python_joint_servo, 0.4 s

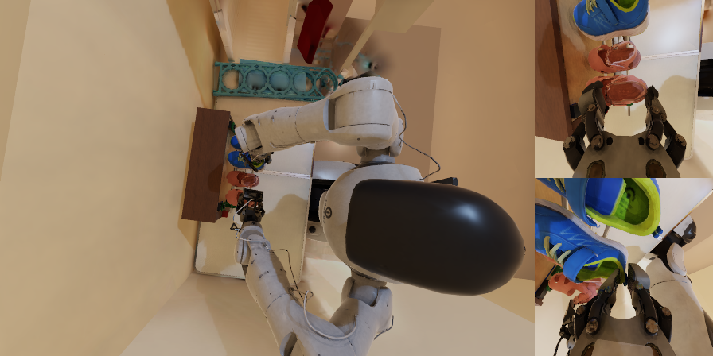R joints 69 -97 -88 -108 152 38 33, 353 -165 327, -10 15 -98, -88 -48 1, 12. L joints -61 -84 68 -113 -8 -16 15, 386 5 342, 16 -59 -79, -98 2 -22, 68. Camera 323 -55 1189, 1 -4 -100, -99 -12 0
right.servo_j([1.208, -1.700, -1.530, -1.888, 2.645, 0.661, 0.570])
right.gripper.move(0.012)
left.servo_j([-1.070, -1.460, 1.190, -1.979, -0.137, -0.273, 0.262])
left.gripper.move(0.068)

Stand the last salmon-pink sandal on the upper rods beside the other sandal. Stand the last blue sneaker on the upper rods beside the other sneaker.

right.servo_j([1.205, -1.697, -1.525, -1.884, 2.643, 0.663, 0.567])
right.gripper.move(0.000)
left.servo_j([-1.021, -1.473, 1.195, -1.938, -0.132, -0.263, 0.267])
left.gripper.move(0.038)
